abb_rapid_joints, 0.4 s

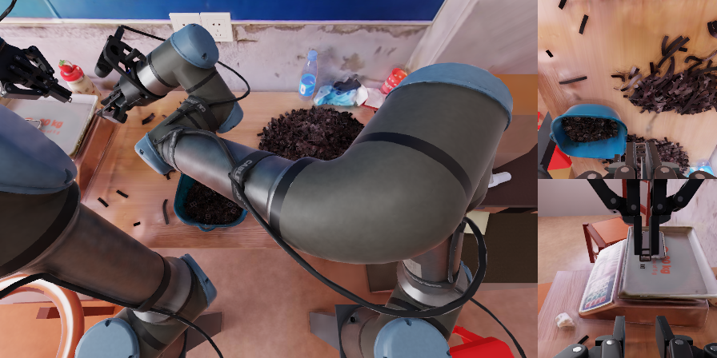R joints -38 -121 -86 -12 122 -22, 496 368 284, 1 85 -52, 100 -2 0, 29. L joints -45 -104 -74 -116 69 -39, 505 447 319, 0 -52 -86, 100 -2 1, 11. Camera 81 -13 757, 44 0 -90, 0 -100 0
T_ROB_R: MoveAbsJ [-38.3,-121.0,-86.4,-11.8,121.5,-22.5], vmax, fine, tool0;
T_ROB_R: g_MoveTo 28.7;
T_ROB_L: MoveAbsJ [-45.1,-104.2,-74.5,-116.4,68.5,-39.3], vmax, fine, tool0;
T_ROB_L: g_MoveTo 11.1;

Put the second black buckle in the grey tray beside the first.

T_ROB_R: MoveAbsJ [-40.6,-105.8,-100.8,-19.3,114.9,-21.4], vmax, fine, tool0;
T_ROB_R: g_MoveTo 48.7;
T_ROB_L: MoveAbsJ [-39.0,-119.0,-58.5,-124.1,71.0,-29.3], vmax, fine, tool0;
T_ROB_L: g_MoveTo 0.2;
